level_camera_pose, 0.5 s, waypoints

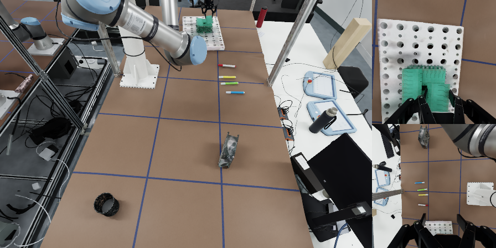R 91 472 1107, 12 99 4, -99 12 8, 87. L 222 862 1812, 8 99 -10, 100 -7 4, 60. Camera 1004, 1 82 58, 100 -1 0
R523618527512599504401512508087 L555716703508599490600493504060

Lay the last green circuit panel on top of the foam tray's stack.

L555721710508599490600493504026
